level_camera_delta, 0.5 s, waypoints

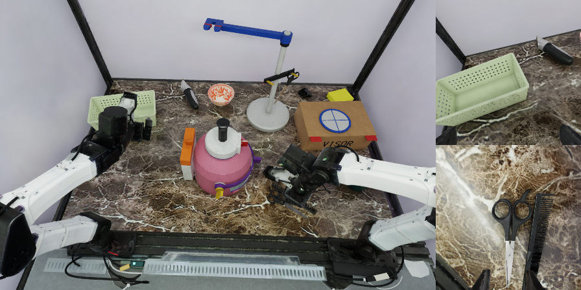R 234 788 337, -13 99 9, 57 0 82, 32. L -275 661 557, -1 43 90, 97 21 -9, 91. Camera 863, 0 83 56, 100 0 0

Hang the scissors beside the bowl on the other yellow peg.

R494564508500504499499 L500500500
